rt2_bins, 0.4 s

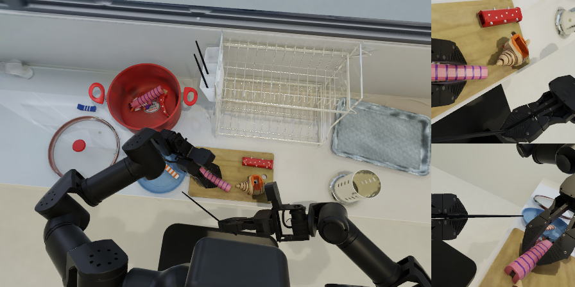R 160 12 64, -17 87 -47, 45 -35 -82, 5. L 309 58 41, -22 -56 -80, -93 38 0, 28. Camera 147 35 1019, 29 4 -96, 13 -99 0

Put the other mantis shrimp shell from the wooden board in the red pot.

0 128 128 128 128 128 128 255 127 128 158 128 128 128 255
